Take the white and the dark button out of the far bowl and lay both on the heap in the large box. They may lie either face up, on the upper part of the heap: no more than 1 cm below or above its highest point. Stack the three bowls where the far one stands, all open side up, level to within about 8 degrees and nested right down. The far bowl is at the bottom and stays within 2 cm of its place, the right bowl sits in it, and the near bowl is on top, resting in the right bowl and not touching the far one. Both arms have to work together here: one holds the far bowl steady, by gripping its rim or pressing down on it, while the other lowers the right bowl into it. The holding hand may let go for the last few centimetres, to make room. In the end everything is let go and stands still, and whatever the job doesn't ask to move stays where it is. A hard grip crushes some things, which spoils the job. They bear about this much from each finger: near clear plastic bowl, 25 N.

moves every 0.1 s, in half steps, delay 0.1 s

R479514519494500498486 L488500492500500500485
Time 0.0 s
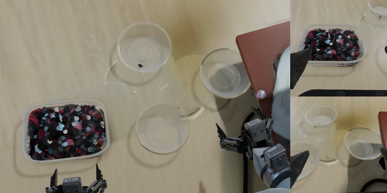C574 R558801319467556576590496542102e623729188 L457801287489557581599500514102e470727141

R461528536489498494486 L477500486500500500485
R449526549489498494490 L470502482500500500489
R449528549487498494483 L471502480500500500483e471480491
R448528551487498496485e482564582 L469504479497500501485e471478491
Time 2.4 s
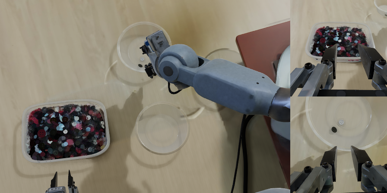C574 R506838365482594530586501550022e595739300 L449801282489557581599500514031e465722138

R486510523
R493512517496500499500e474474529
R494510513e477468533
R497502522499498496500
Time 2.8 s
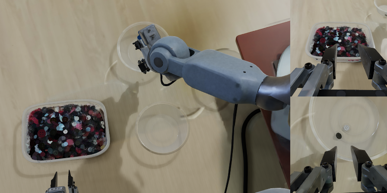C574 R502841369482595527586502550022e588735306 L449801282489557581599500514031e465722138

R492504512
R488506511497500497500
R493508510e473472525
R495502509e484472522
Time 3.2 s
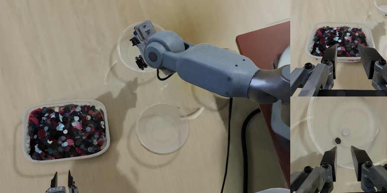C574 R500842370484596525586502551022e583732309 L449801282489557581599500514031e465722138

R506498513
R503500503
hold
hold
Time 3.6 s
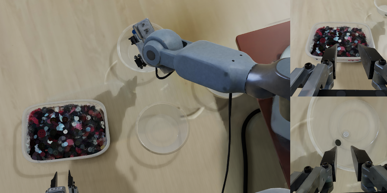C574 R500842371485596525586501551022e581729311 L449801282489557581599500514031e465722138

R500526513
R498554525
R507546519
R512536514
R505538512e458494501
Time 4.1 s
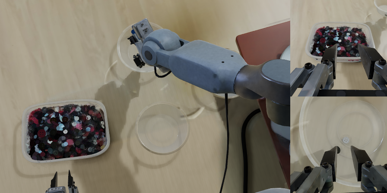C574 R499849375484595525586501551022e574730310 L449801282489557581599500514031e465722138

R500536506e454494500
R506526514
R506518513
R502516507
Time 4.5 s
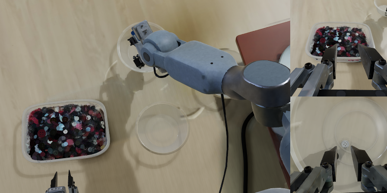C574 R499855376484596525586501551022e566730310 L449801282489557581599500514031e465722138

R502514501
R502512501
R502510501
R503508499
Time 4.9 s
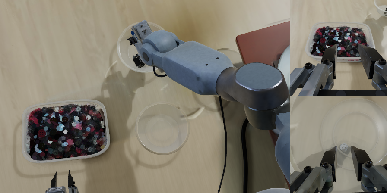C574 R499857378484595525586501551022e563730309 L449801282489557581599500514031e465722138

R503506497500500500494
R503506497500500500494e497494503
R504506495498498499489e497494503
R504504495499496497491
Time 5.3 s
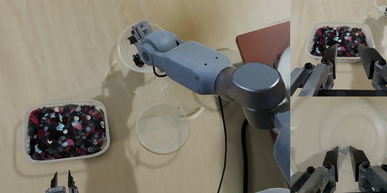C574 R499857378484595526586501551016e562730309 L449801282489557581599500514031e465722138

R502504492498500499492
R500504494500500500494
R500504494500500500495
R499504496498500499495
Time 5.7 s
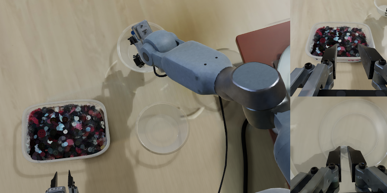C574 R499858378484595526586500551012e562730309 L449801282489557581599500514031e465722138

R499496496498500499504
R501490496
R497454491
R492418493
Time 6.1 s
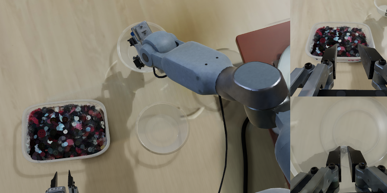C574 R500857376486596524586500551012e564729310 L449801282489557581599500514031e465722138

R477398495
R468398488501496504500
R477438493e526466523
R486474504e506476514
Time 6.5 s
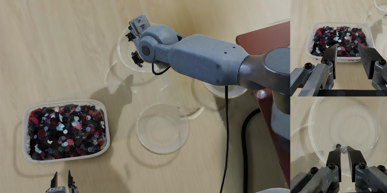C574 R498840373485596524586501551012e577724315 L449801282489557581599500514031e465722138

R502494507
R500494506
R498492508
R498494508
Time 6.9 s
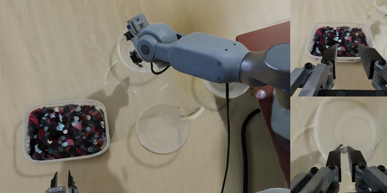C574 R497839373485596524586501551012e577721316 L449801282489557581599500514031e465722138

R500496506
hold
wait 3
R483500476502494501500
R467500452502490501500
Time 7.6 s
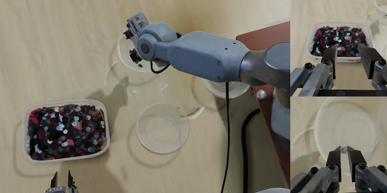C574 R496838374484596525586500552012e577721317 L449801282489557581599500514031e465722138

R455502431499486502500
R468502448499488502500e494490506
R468502450500488500500e489484509
R464498449503486499500
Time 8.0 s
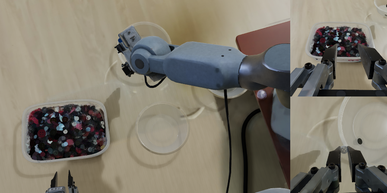C574 R490838364482595524582501558012e577721317 L449801282489557581599500514031e465722138

R452498434499484502500
R467500452499488502500
R471502453500490500500
R464502442502488501500e480494502
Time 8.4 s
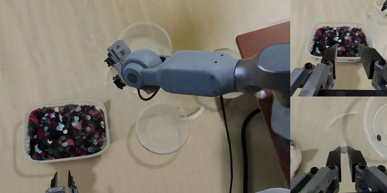C574 R483838355479595523576501564012e574720317 L449801282489557581599500514031e465722138

R452500428499484502500e474494502
R469500452500488500500
R471498459502490501500
R465500447502486501500
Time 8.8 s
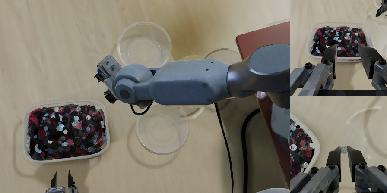C574 R476838345477595522571501570012e571720317 L449801282489557581599500514031e465722138

R454500427499484502500
R470502448500488500500
R471502453500490500500e475498498
R465502445500488500500e472500495
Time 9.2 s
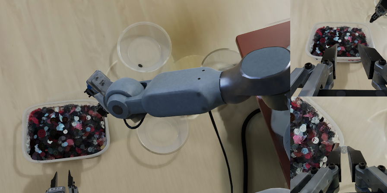C574 R470838334474594521565501576012e567721316 L449801282489557581599500514031e465722138

R454498433502484501500
R470498455500488500500
R472504451500488500500
R467506447502486501500
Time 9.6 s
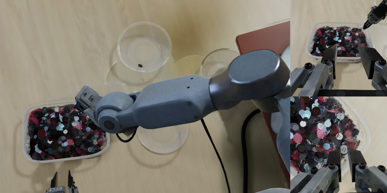C574 R463837325472594519558501581012e562721315 L449801282489557581599500514031e465722138

R458506434499486502500
R474506452499490502500
R486520472
R493532483
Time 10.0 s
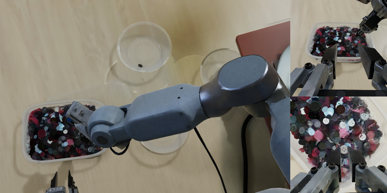C574 R456839316470594517552501586012e557723312 L449801282489557581599500514031e465722138

R495534484501498498500
R495528488
R494522486497500501500
R494518487
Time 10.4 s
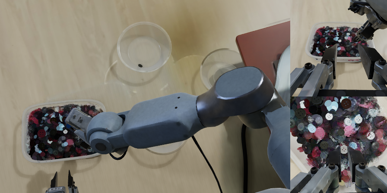C574 R456844313470594517550500586012e557729308 L449801282489557581599500514031e465722138

R496516494
R495516490498498499500
R495514490
R495514488
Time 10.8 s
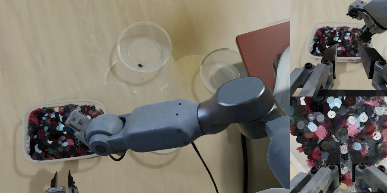C574 R455847313470594517549500587012e558734304 L449801282489557581599500514031e465722138

R497508491
R496504492
R497500497
R497500495
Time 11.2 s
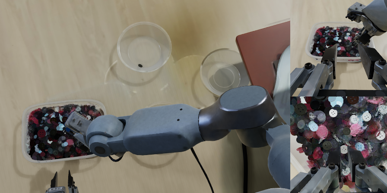C574 R454849312470594517549500587012e559738301 L449801282489557581599500514031e465722138

R499500496
hold
hold
R499500497500500500514
R499500497500500500513
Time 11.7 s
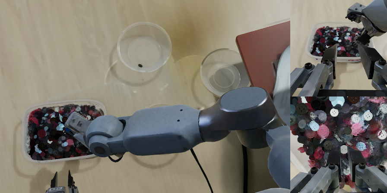C574 R454849312470594516549501587013e559738300 L449801282489557581599500514031e465722138

R498500499500500500509
hold
hold
hold
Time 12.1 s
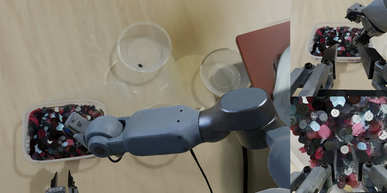C574 R454849312470594516549501587023e559738300 L449801282489557581599500514031e465722138

hold
R511460512
R519418521500504500500
R525430546501510503496
R532468552499514502500e528464538
R548494560499516497500e525462540
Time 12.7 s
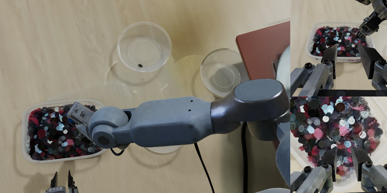C574 R459838316471594517554502584021e565735304 L449801282489557581599500514031e465722138

R531494548503508497500
R531498541502508501495
R540502546500512500500e522474524
R553502565501516498500e522466528
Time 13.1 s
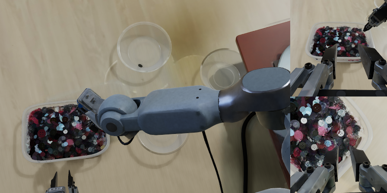C574 R466838325473594519561502579017e569731309 L449801282489557581599500514031e465722138

R531498548503508499500
R534502545501510498500
R541504549498512499500
R552502567501516498500e521474519
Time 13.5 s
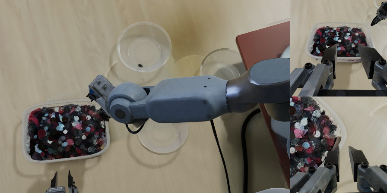C574 R473839334475595520567502575015e572727313 L449801282489557581599500514031e465722138

R535500547501512498500e508472520
R532498544501508498495
R540502551500512500495
R556504568501516498500
